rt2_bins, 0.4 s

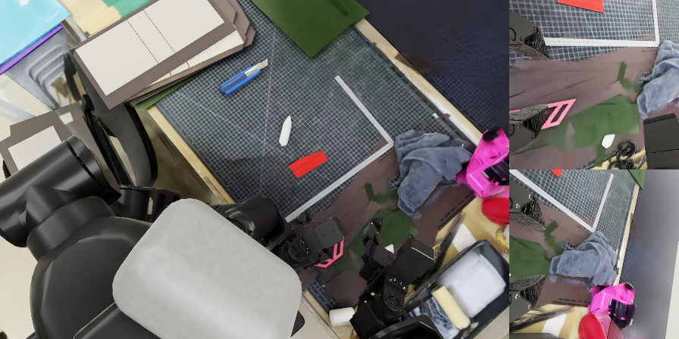R 435 -152 156, 72 23 -65, 31 -95 2, 60. L 318 -57 64, 56 -9 -82, -21 -98 -3, 59. Camera 149 -19 1024, 15 18 -97, 77 -64 0

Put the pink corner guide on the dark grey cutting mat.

0 128 48 146 134 120 111 75 118 92 123 125 137 128 92
